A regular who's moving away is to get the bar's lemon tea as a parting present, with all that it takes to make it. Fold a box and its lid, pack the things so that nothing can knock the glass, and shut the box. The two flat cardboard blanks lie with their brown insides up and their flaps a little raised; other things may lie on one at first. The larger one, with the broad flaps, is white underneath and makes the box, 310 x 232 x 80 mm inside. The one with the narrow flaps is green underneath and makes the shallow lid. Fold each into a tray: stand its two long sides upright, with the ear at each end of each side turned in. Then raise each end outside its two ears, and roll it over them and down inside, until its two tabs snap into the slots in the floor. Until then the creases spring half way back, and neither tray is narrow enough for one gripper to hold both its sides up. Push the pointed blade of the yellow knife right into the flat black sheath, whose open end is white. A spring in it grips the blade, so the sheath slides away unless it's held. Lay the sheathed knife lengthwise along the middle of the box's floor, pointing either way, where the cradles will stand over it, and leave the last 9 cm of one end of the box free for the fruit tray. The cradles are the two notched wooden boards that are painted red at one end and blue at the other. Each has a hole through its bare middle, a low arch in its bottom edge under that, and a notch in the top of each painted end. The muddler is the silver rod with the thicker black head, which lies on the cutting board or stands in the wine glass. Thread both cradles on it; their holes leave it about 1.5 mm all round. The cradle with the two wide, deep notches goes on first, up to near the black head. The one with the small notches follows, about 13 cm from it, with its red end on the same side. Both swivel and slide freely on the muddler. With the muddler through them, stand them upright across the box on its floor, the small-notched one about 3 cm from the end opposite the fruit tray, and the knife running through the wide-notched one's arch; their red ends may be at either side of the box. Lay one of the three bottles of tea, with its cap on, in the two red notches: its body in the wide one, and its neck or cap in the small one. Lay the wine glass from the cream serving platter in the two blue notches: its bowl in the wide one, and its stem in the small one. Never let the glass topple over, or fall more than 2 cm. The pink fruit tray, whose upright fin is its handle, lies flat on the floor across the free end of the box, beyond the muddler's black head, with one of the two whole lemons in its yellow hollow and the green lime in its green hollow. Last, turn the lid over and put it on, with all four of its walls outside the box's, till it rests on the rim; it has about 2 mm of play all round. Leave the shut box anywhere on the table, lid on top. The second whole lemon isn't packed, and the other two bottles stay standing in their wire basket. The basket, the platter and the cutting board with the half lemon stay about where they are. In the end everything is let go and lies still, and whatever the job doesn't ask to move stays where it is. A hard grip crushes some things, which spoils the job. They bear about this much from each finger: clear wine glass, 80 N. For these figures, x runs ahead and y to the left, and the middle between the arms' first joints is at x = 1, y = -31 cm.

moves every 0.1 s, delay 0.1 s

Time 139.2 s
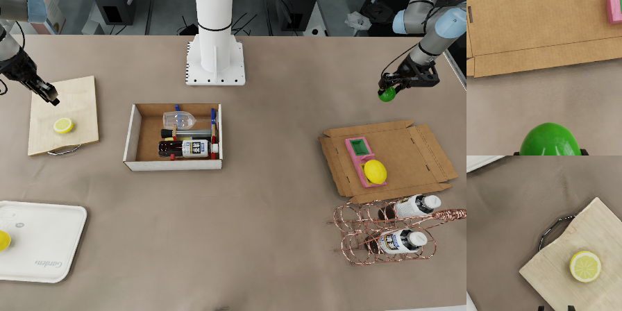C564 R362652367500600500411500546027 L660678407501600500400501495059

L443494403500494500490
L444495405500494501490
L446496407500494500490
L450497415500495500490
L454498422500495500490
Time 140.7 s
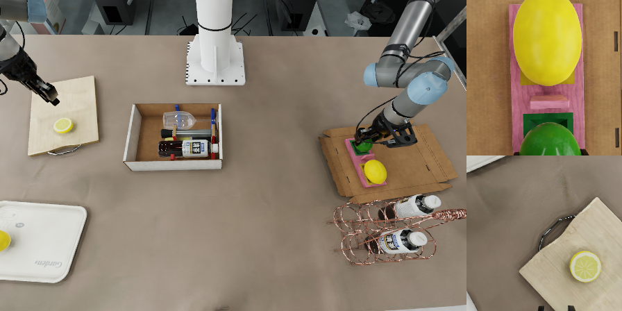C564 R362652367500600500411500546027 L630690357501600500401501484059

L501503500
hold
hold
hold
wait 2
L499496500500500500514
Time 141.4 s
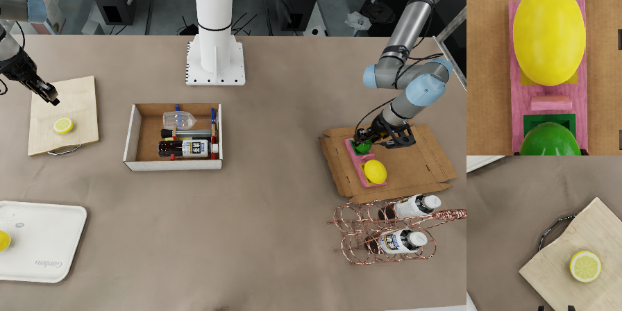C564 R362652367500600500411500546027 L630691357501600500401501484059

L499492500500500500513
L500476500500502500513
L500459499499504500513
L503446496498514501512
L505438493496524501500
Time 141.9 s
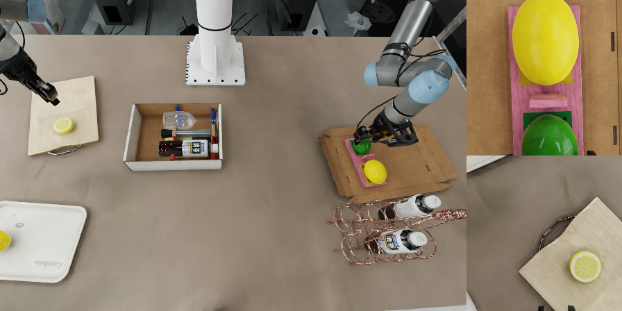C564 R362652367500600500411500546027 L630686357501600500401501486072

L507451489494538501500
L508466486493550501500
L509478484492558502500
L509486482491563503500
L510489482491564504500
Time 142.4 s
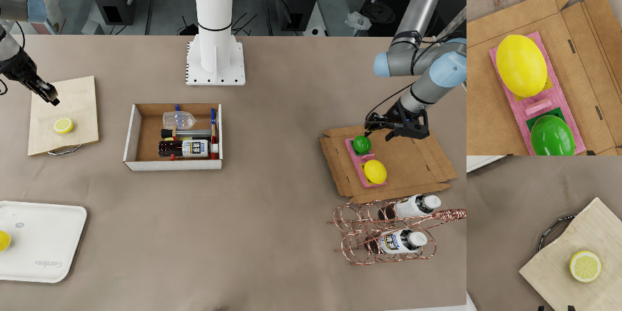C564 R362652367500600500411500546027 L632673353497600494406499533071

L511491482492564505500
L511492483493563506500
L510493483494562506500
L508494484495558507500
L508495485496555507500
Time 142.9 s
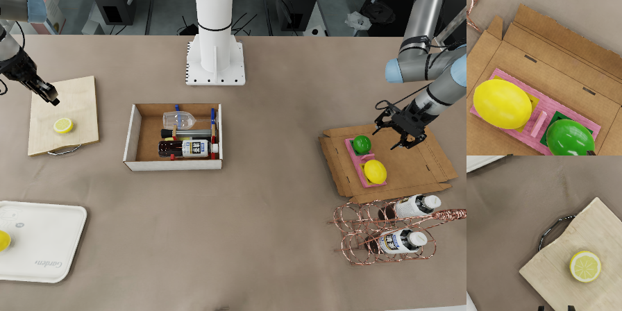C564 R362652367500600500411500546027 L635671348487599492441499581071

L506497488497545506500
L505498490497536505500
L503498494498522504500
L502499497499511502500
L501499498500504501500
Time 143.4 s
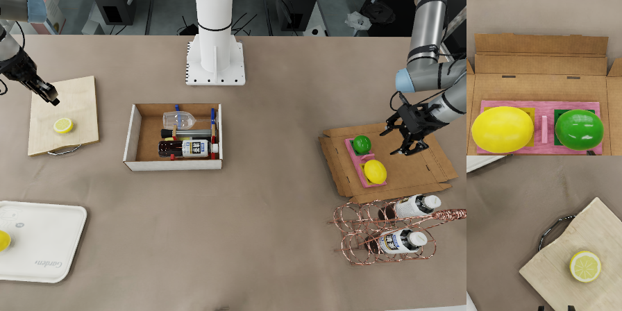C564 R362652367500600500411500546027 L636671345479598496481500598071

hold
hold
hold
hold
hold
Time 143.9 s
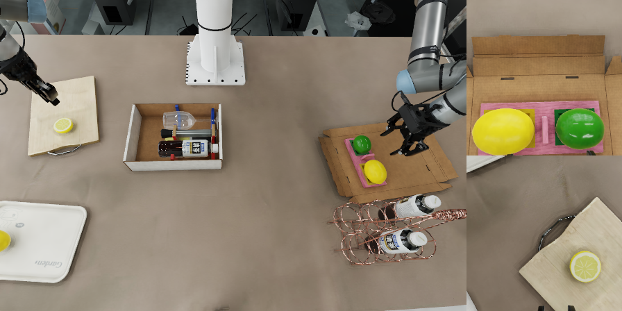C564 R362652367500600500411500546027 L636670345478598497484499599071

L501499500500500500460
L501499500500500500460
L501499500499500500460
hold
L499503500499500500460
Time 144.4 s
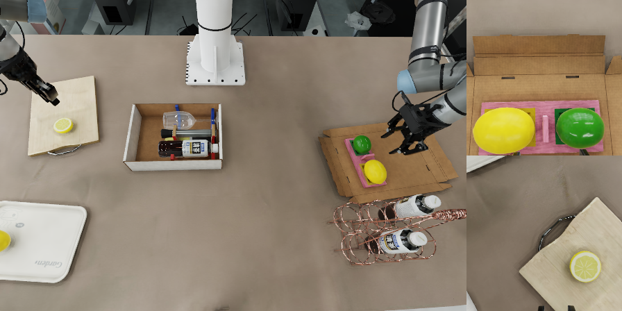C564 R362652367500600500411500546027 L637670345478598497484499599052

L499506500500500500471
L495521499500500500484
L492536499500500500484
L488550498500500500492
L485560497
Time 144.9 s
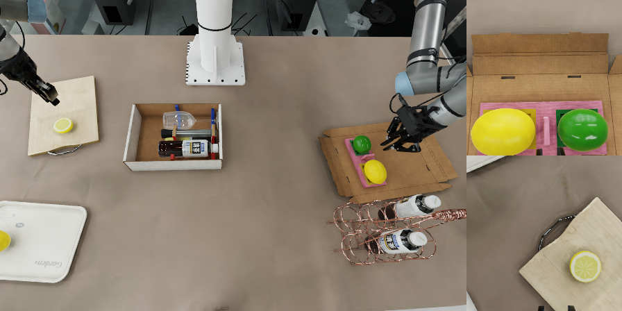C564 R362652367500600500411500546027 L636674344478597496483500599016

L486553498
L488543499
L492528500
L495517500
L497510500
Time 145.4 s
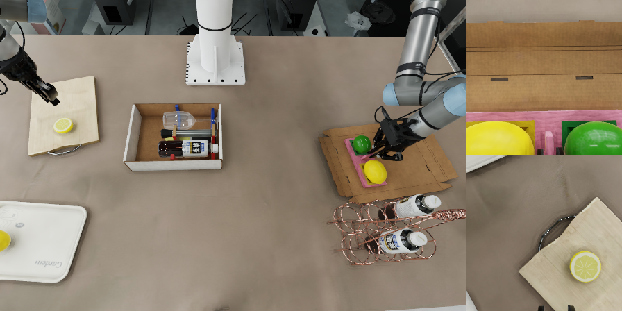C564 R362652367500600500411500546027 L633688344478597496483500599015

L498505500
L499503500
L499502501
L499502501
hold
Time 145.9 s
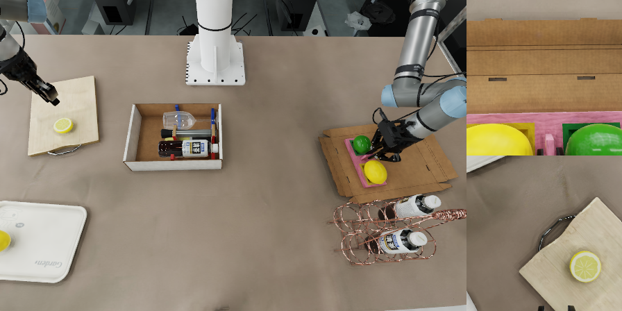C564 R362652367500600500411500546027 L632689344478597496483500599015

hold
hold
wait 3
L500499500500500500484
L500499500500500500484
L500495500500500500484
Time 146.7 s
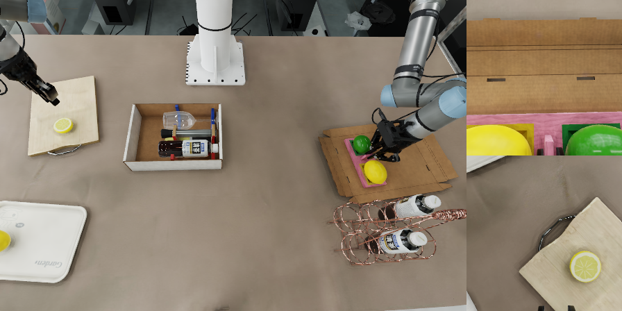C564 R362652367500600500411500546027 L632690344478597496483500599015

L500491500
L500472500500500500491
L500454499500500500491
L495433500500500500491
L491416500
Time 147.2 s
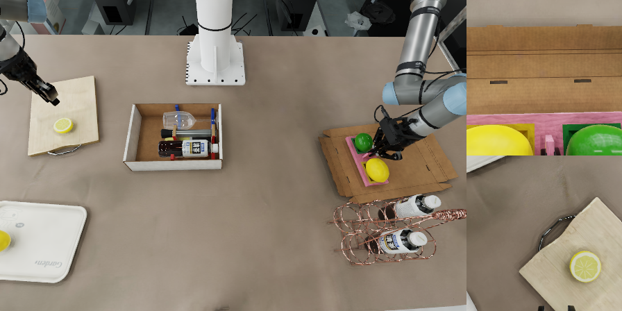C564 R362652367500600500411500546027 L632683344478598496483500599009

L470420502
L452429504
L429455506500501500491
L411479508
L402494508500502500491
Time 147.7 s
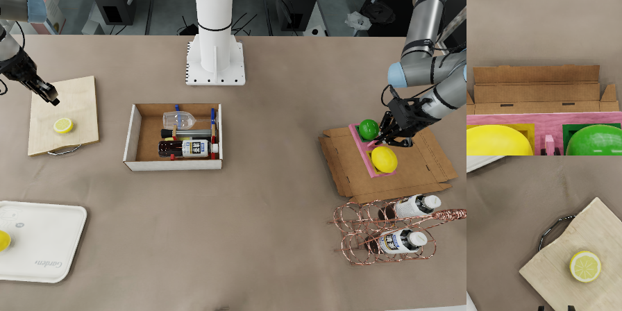C564 R362652367500600500411500546027 L619663345478598497484500599009

L398502508
L398503508
L399502508500502500491
L400501508
L401500509500502500491
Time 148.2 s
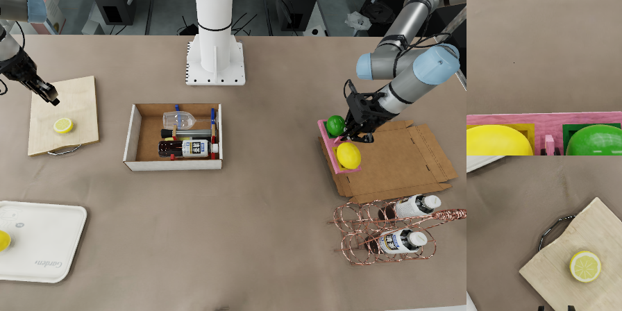C564 R362652367500600500411500546027 L592663347478598497485500599009

L401500509
L401500509500502501491
L401500508
L401500508500502501491
L401500508
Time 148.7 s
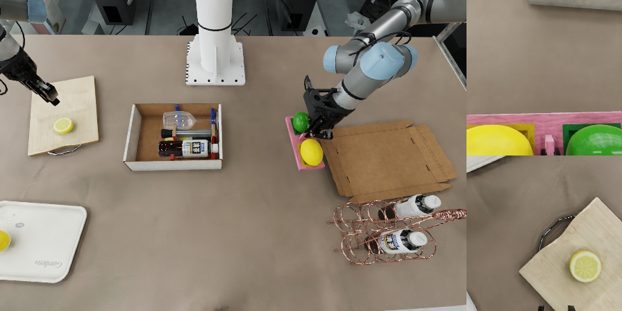C564 R362652367500600500411500546027 L559664349478597498487499599009

L401501508499502500491
L401502508
L401502508
L401501509500502500491
L401501509
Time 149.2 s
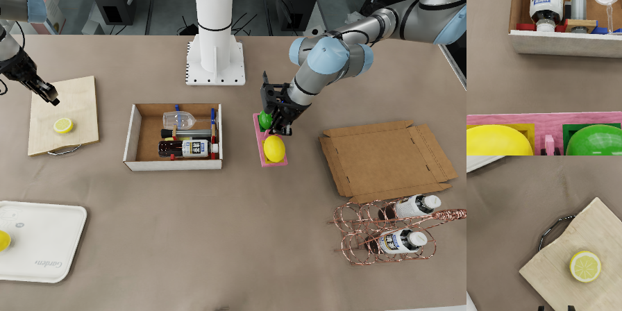C564 R362652367500600500411500546027 L532664352478597497489500599009

L401501509
L401502508500502500491
L401502508
L401502508
L401502508500502500491
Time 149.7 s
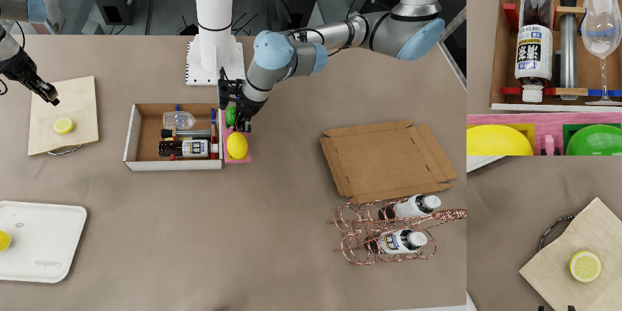C564 R362652367500600500411500546027 L500665354478597498491500600009

L401501509
L401501509
L402501509500502500491
L402502508
L401502508
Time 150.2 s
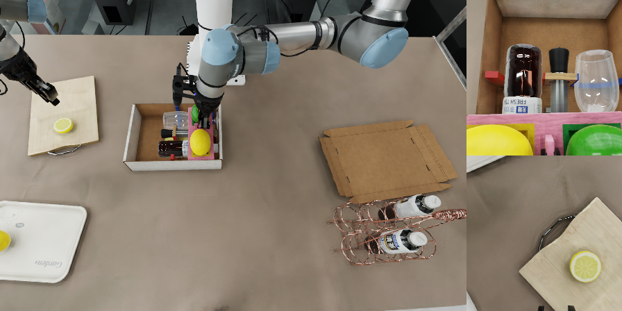C564 R362652367500600500411500546027 L473665357478597499492500600008

L401502508500502500491
L401501508
L404501508
L408501508500502500491
L422500507
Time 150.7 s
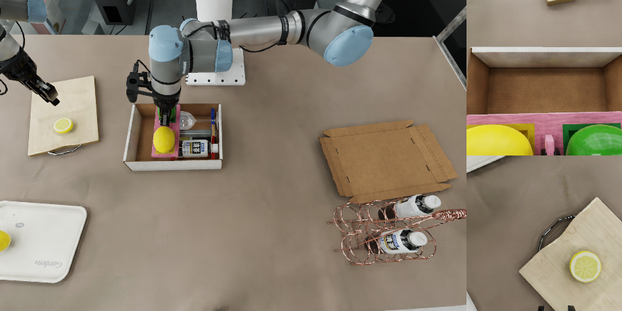C564 R362652367500600500411500546027 L442667359478598499494500600008

L435500506
L458499504
L477499503
L489499502
L496499501
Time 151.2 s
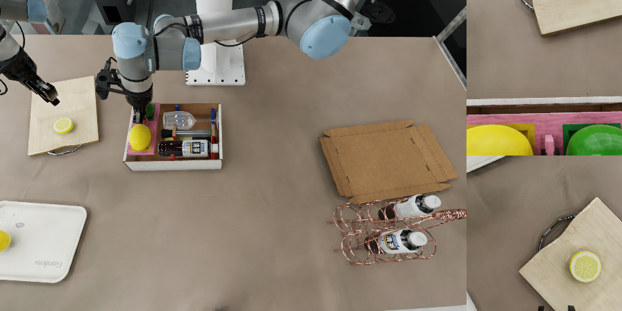C564 R362652367500600500411500546027 L427667361478598499495500600008

L498499500
L498499500
L498499500
L498499500
L498499500
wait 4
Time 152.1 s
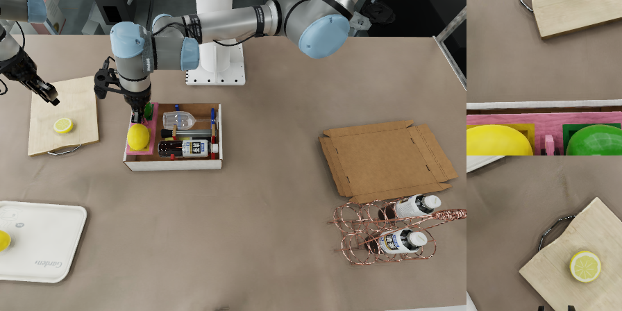C564 R362652367500600500411500546027 L426667361478598499495500600008

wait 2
L500510499
L499519498
L498527498
L497531499
L498536500
L499540500
L500542500
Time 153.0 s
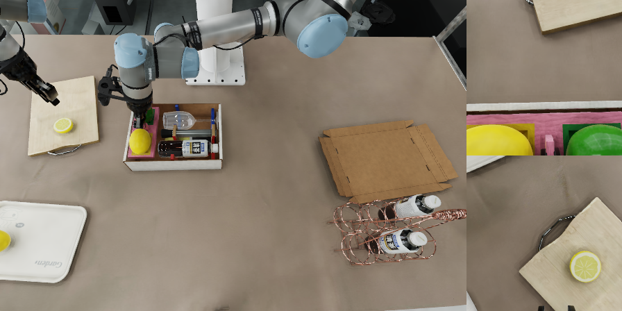C564 R362652367500600500411500546027 L426674360478598499495500600008

L500544500
L500539500
L500534500
L500524500
L501515500
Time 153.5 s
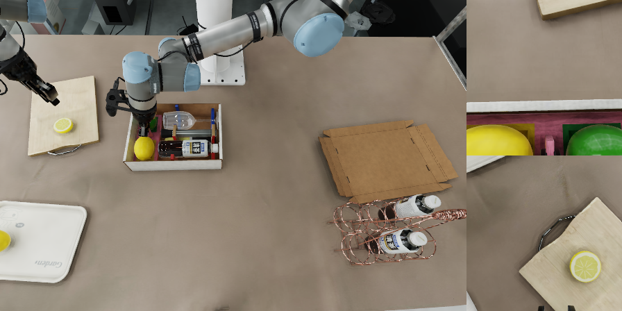C564 R362652367500600500411500546027 L426687360478598499495500600008

L501508500
L500504500
hold
hold
hold
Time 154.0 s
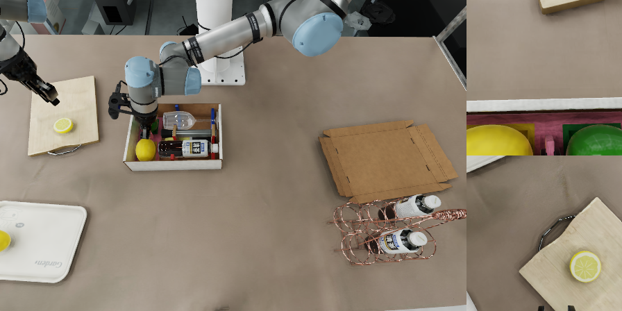C564 R362652367500600500411500546027 L426689360478598499495500600008

hold
hold
L501496500500500500514
L501492500500500500508
L501474500500500500508
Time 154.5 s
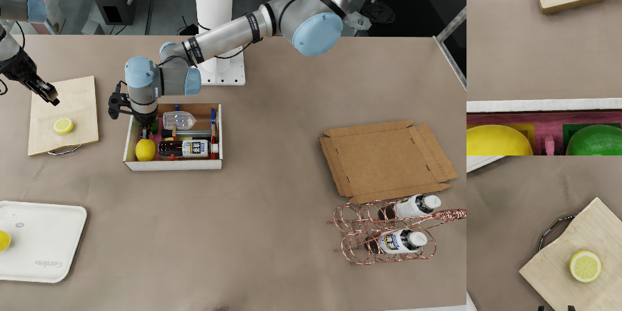C564 R362652367500600500411500546027 L426689360478598499495500600008

L503457500500499500508
L513440501501496500500
L523426501502492500500
L548435505505481501500
L570448509508471501500
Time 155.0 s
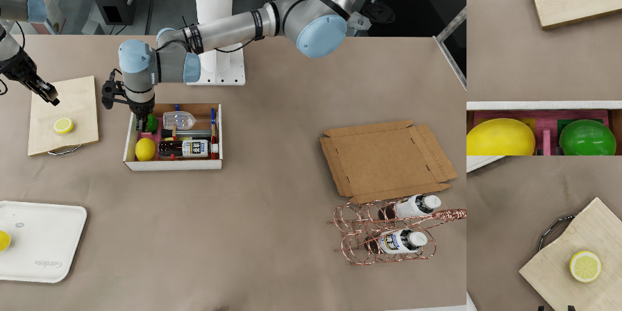C564 R362652367500600500411500546027 L427675361477597499493499600016

L591472513511462502500
L605491516512457502500
L611500517513454503500
L613504517513453503500
L612503517513453504500
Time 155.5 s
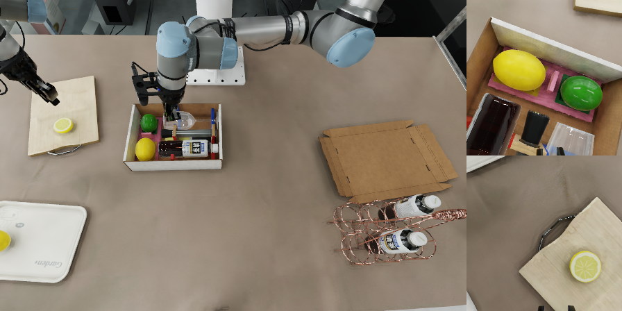C564 R362652367500600500411500546027 L452667365475597500456488589016

L611502517513454504500
L610501517512454506500
L609501517510454508500
L608501516509454510500
L608501516507454511500
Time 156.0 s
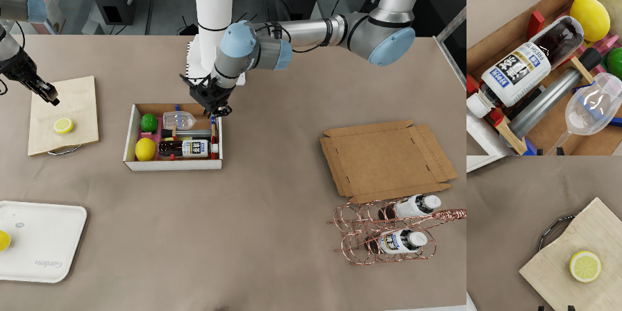C564 R362652367500600500411500546027 L488668371469595499419474552016

L608501516507455511500
L608500516506455511500
L608500516506455512500
L608500516505455512500
L608500515503454513500
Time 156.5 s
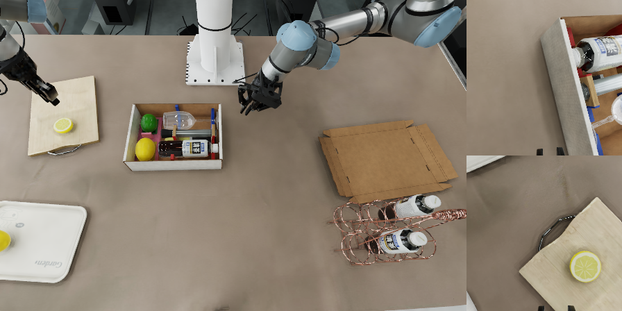C564 R362652367500600500411500546027 L517669375461592490408463513016

L608501515501454513500
L607501516499454513500
L607502517498455513500
L607502517497455513500
L608502516496455513500
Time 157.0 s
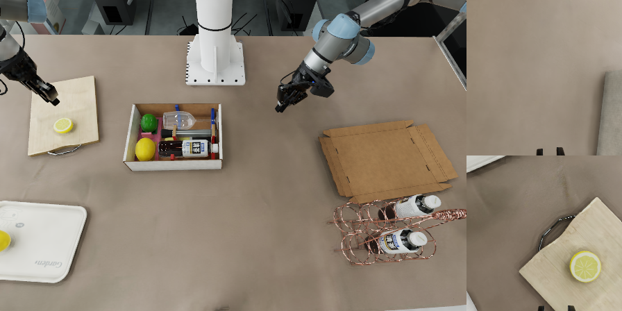C564 R362652367500600500411500546027 L549671379459586471418451470016

L608502516496455513500
L609501516495455513500
L609502516493455512500
L610502516492455510500
L611504516490455508500
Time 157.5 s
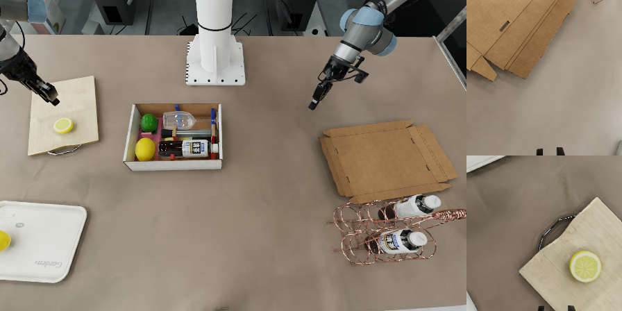C564 R362652367500600500411500546027 L581672384467579449448440440016

L611504516489455507500
L610503515488455506500
L608503515487456506500
L602503514488459505500
L595502513488462505500
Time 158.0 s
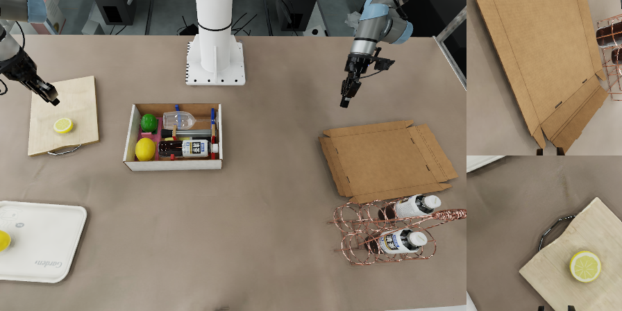C564 R362652367500600500411500546027 L613674389491571431485430430016

L578501511490469504500
L563500508492475503500
L539498505495485502500
L521498502497492501500
L510498501498497500500
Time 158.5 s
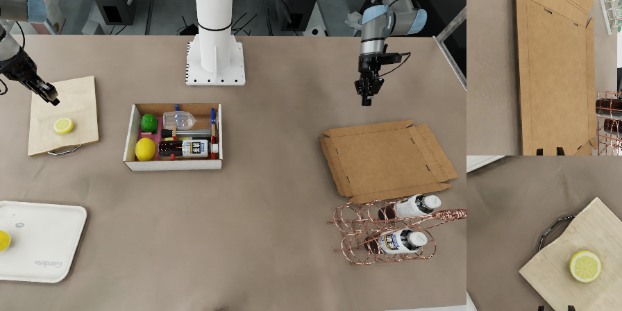C564 R362652367500600500411500546027 L635675392511565425509424436016

L504498500
L502499500
L502499500
L502499500
L502499500
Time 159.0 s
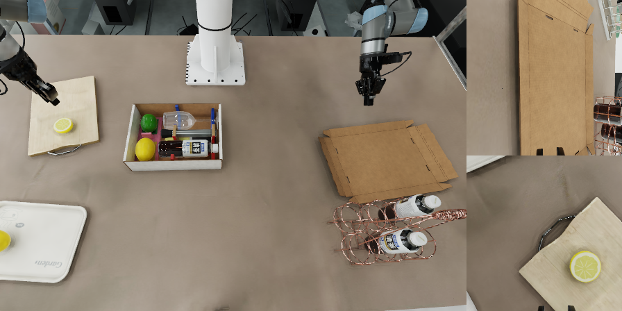C564 R362652367500600500411500546027 L637675392512564424510423437016

L502499500
hold
hold
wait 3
L501519492501500500510
L502539485501500500510
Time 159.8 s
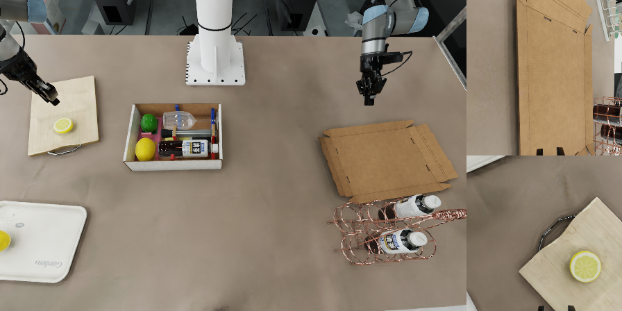C564 R362652367500600500411500546027 L637675392513564424510423437016

L503555479501500500510
L503565475500500501510
L502556476
L501544479
L501528482
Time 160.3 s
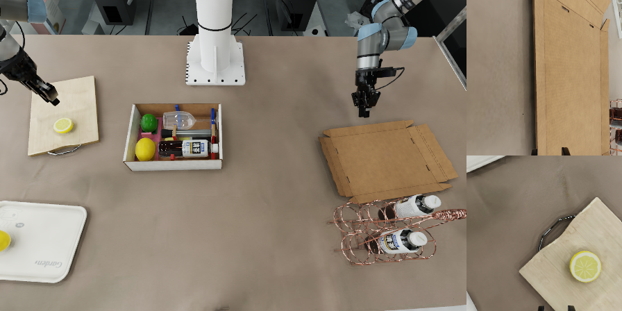C564 R362652367500600500411500546027 L638689386513564424510423437026

L501516485
L501508486
L501504486
L501502485
L502502484
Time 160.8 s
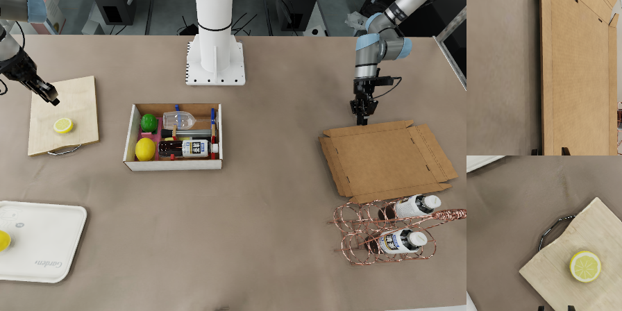C564 R362652367500600500411500546027 L639694382512564424510423437026

L501501487
L501501491
L500501494
L500501497
L499501498
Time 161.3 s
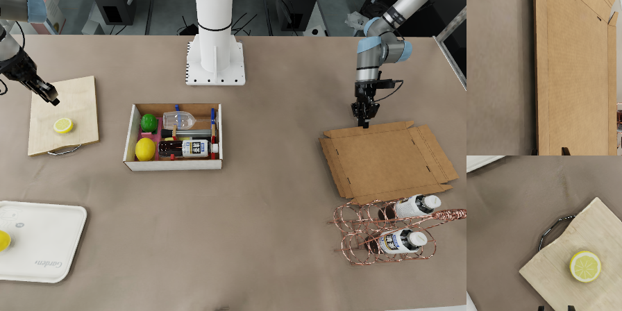C564 R362652367500600500411500546027 L639695379512564424510423437026

hold
hold
hold
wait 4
L500500500500500500474
L500500500500500500474
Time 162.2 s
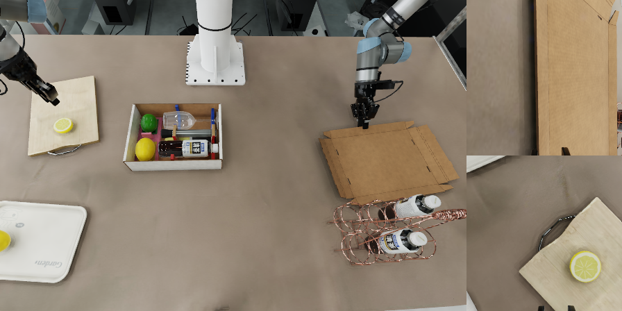C564 R362652367500600500411500546027 L639695378512564424511423437026

L500499500502500500474
L500499499505500500490
L501496497513500502485
L501494496520500503495
L502492495527500505500
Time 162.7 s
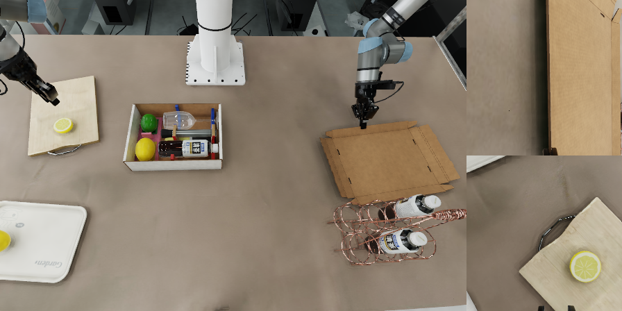C564 R362652367500600500411500546027 L639695378512569429511428432003

L502490495531500505500
L501489495532500506496
L499489495532500506496
L498489495530500506496
L499489495528500506496
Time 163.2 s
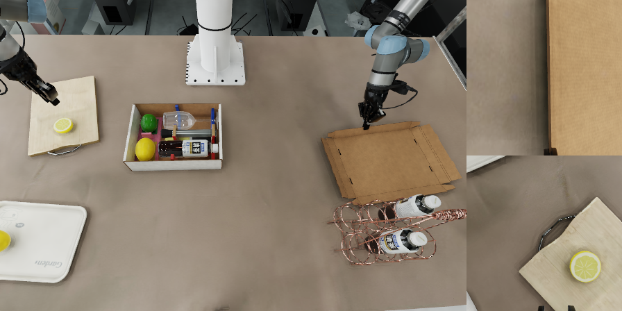C564 R362652367500600500411500546027 L640693376509587452514451414003

L498491496519500504496
L499494497511500503496
L499496499505500502496
L499498499
hold
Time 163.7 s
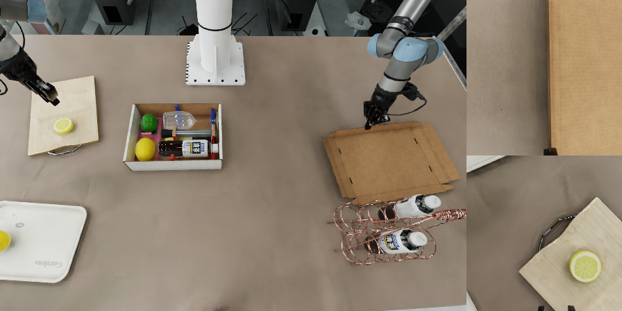C564 R362652367500600500411500546027 L640691375505595469516469406003

hold
hold
hold
hold
L500501501498500499526
L500501501496500499526
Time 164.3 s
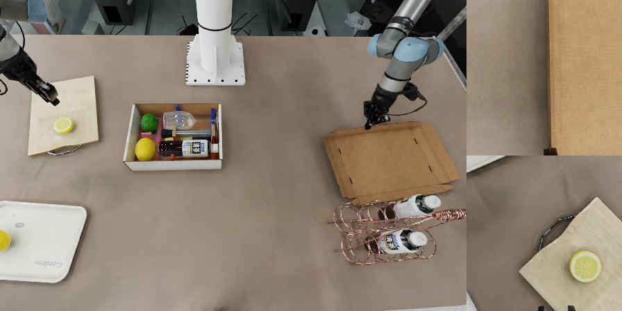C564 R362652367500600500411500546027 L640690375505595469516469406003

L501503503488500497526
L502505505481500496526
L503506507476500496517
L503507508472500495500
L504507508472500496500
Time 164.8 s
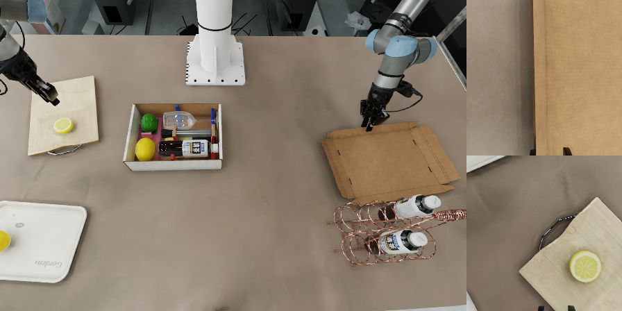C564 R362652367500600500411500546027 L640692376508590456515456412029

L504506508472500495500
L503505506475500496500
L503504504478500497500
L504504498485500498500
L504504492491500499500
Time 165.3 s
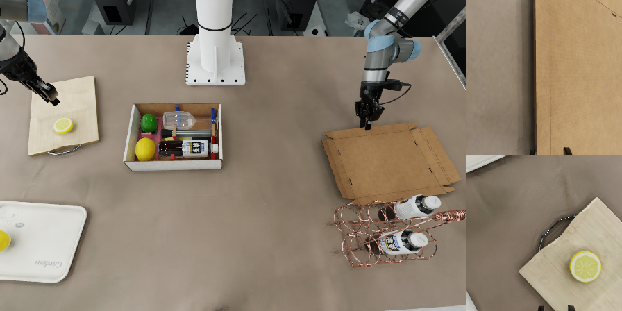C564 R362652367500600500411500546027 L640694377511574434512433427030

L504503491496500499500
L502503490500500500500
L502502493
L501501495
L501501497
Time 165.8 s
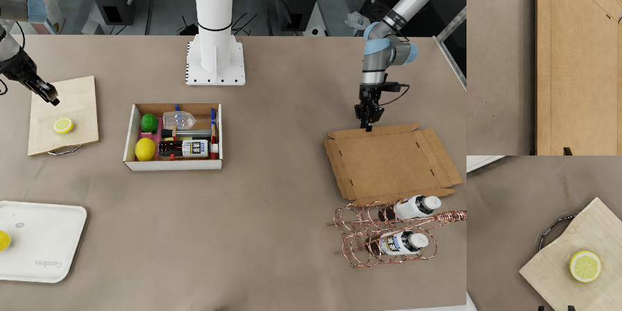C564 R362652367500600500411500546027 L641695375512570430512429431030

hold
hold
hold
hold
hold
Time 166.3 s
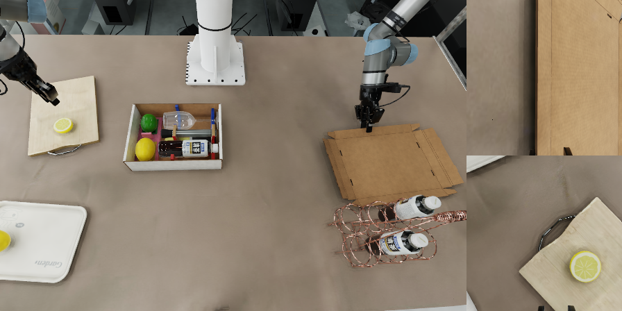C564 R362652367500600500411500546027 L641695375512571430512429430030

hold
hold
R522501508502499499500 L500500502500500500470
R544502517504497498500 L500500503500500500470
R571503527506494497500 L499500506500500500470
R591504535508491496500 L499500508
